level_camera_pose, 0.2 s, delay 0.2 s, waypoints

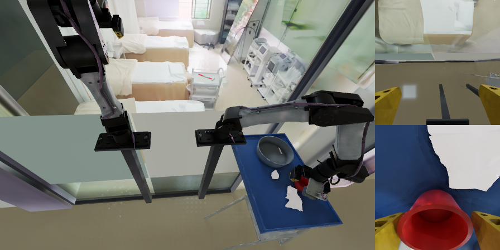R 574 703 293, -2 100 1, -88 -3 48, 81. L -304 233 659, -3 88 46, 99 -3 11, 94. Camera 732, 4 74 67, 100 -5 0
R644676323498600501412497548081 L424558415497588546599497511094

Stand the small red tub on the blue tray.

R645676323499600500413499548070
